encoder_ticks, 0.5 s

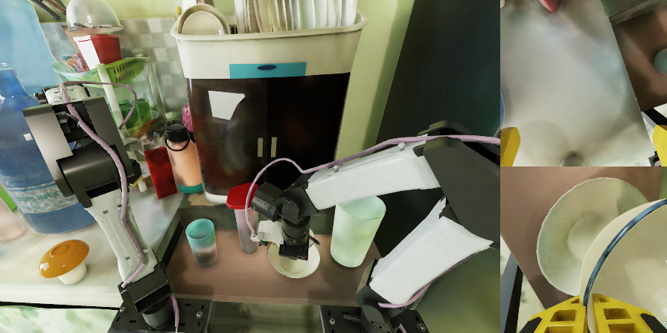R joints 57 76 38 -44 17 -25, 162 -76 127, 32 -6 -95, 93 -16 32, 3. L joints 42 93 92 -82 13 61, 254 405 289, 24 -9 -97, -35 -94 0, 94. Camera -247 -6 633, 85 8 -52, 7 -100 -4
2691,2917,2484,1543,2244,1766,3,2524,3102,3090,1115,2200,2746,94

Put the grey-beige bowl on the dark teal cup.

2813,2905,2510,1517,2252,1746,0,2524,3102,3090,1115,2200,2746,94
